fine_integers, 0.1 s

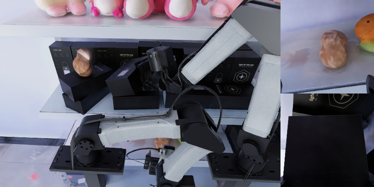R 314 92 144, 84 45 -29, -14 -35 -93, 65. L 171 -4 -188, 97 2 -26, -1 -99 -12, 98. Camera -315 60 499, 80 4 -59, 6 -100 0
31404,9227,14365,-18000,7992,-8966,6493,17071,-410,-18806,-24221,1279,-18540,9779

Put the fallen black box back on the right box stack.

31611,9187,14199,-17999,8063,-9026,4958,17072,-437,-18797,-24231,1266,-18547,9812
